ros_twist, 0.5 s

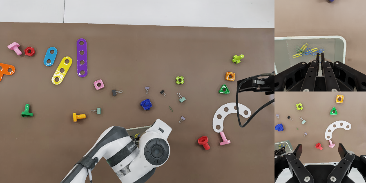R 539 -356 346, -2 1 -100, -8 -100 -1, 87. L 365 -52 52, 0 -1 -100, 13 -99 1, 7. Camera 451 16 883, 15 -3 -99, 1 -100 3

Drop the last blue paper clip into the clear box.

right_twist: {linear: {x: 0.000, y: 0.000, z: 0.000}, angular: {x: 0.00, y: 0.00, z: 0.00}}
right_gripper: {position: 0.088}
left_twist: {linear: {x: 0.001, y: 0.001, z: 0.001}, angular: {x: 0.00, y: 0.00, z: 0.00}}
left_gripper: {position: 0.000}
